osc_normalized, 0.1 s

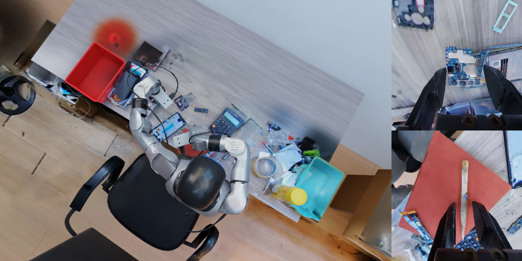R 148 113 55, -8 6 -99, 69 73 -1, 20. L 237 356 40, -2 -5 -100, -97 26 1, 49. Camera 40 35 1218, 13 8 -99, 52 -86 0

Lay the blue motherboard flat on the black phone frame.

[0.001, -0.002, 0.026, 0.000, 0.000, 0.000, 0.50, 0.000, 0.000, 0.000, 0.000, 0.000, 0.000, 0.11]
